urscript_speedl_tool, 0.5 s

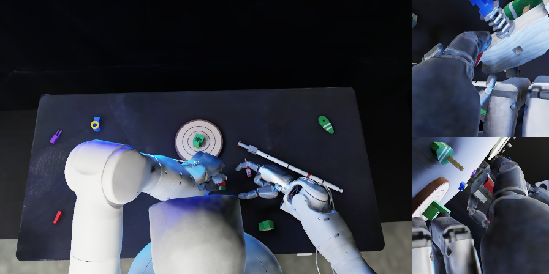R 108 1161 287, -82 56 -12, 5 -14 -99, 78, tips -58 -51 203, -57 -144 203, -26 -75 100, -5 -78 94, 13 -85 83. L 25 1139 295, 14 98 -14, 15 12 98, 32, tips -44 77 196, -46 121 199, -25 76 99, -4 79 94, 15 84 84. Camera 1231, -1 93 36, 100 1 0

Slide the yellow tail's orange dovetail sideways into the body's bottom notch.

speedl(in_tool([0.024, 0.006, 0.008, -0.02, 0.05, -0.04]), a=5) # right
rq_move(42) # right
set_thumb([0.000, 0.000, 0.000]) # right
set_index([-0.001, -0.002, 0.000]) # right
set_middle([0.000, 0.000, 0.000]) # right
set_ring([0.000, 0.000, 0.000]) # right
set_little([0.000, 0.000, 0.000]) # right
speedl(in_tool([0.004, 0.002, 0.019, -0.21, 0.24, 0.14]), a=5) # left
rq_move(255) # left
set_thumb([0.000, 0.000, 0.000]) # left
set_index([0.000, 0.000, 0.000]) # left
set_middle([0.000, 0.000, 0.000]) # left
set_ring([0.000, 0.000, 0.000]) # left
set_little([0.000, 0.000, 0.000]) # left
